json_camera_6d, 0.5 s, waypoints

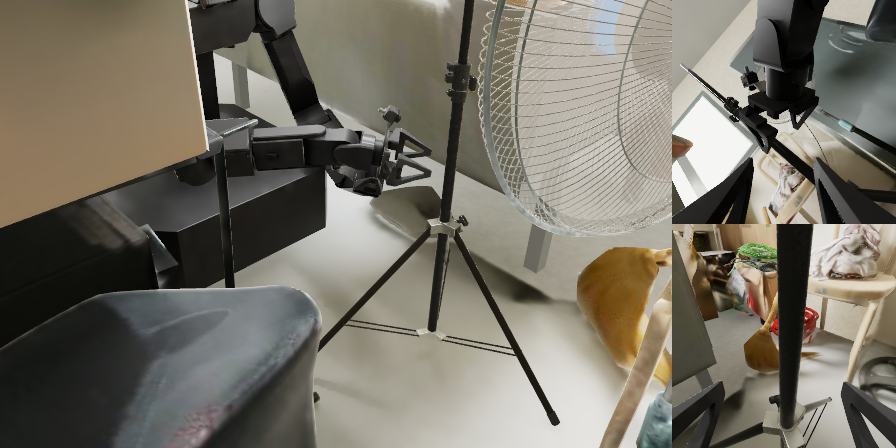R 184 -128 1318, 98 18 -2, -12 56 -82, 89. L 92 -127 1469, 12 -9 -99, -22 97 -12, 48. Camera 394, 0 -83 -56
{"right": {"position": [0.184, -0.128, 1.318], "rotation": [0.140, -0.811, -0.568, -0.122, 0.556, -0.822], "gripper": 0.089}, "left": {"position": [0.092, -0.127, 1.469], "rotation": [-0.968, -0.231, -0.099, -0.219, 0.969, -0.117], "gripper": 0.048}}

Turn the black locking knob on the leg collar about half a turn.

{"right": {"position": [0.170, -0.131, 1.318], "rotation": [0.135, -0.812, -0.568, -0.132, 0.553, -0.823], "gripper": 0.090}, "left": {"position": [0.092, -0.127, 1.469], "rotation": [-0.967, -0.236, -0.098, -0.224, 0.967, -0.120], "gripper": 0.048}}
